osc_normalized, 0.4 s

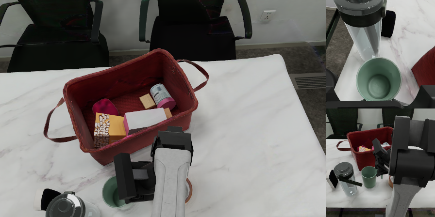R 255 69 107, -16 73 -66, 97 23 2, 46. Camera 148 -12 765, 47 1 -88, 0 -100 -1

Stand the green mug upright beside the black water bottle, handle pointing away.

[0.032, -0.045, 0.095, 0.000, -0.050, -0.086, -0.22]
